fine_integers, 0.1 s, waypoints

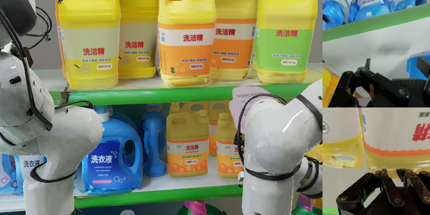R 471 -294 205, 91 9 40, -8 100 -5, 26. L 351 452 385, 45 0 -89, 4 100 2, 87. Camera -826 -28 638, 96 2 -28, 2 -100 0
47050,-29430,20527,-895,11541,417,2607,35055,45191,38452,574,26771,182,8730

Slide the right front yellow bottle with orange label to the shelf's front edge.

47088,-29909,20227,-841,11981,313,1641,35055,45191,38453,574,26771,181,8728
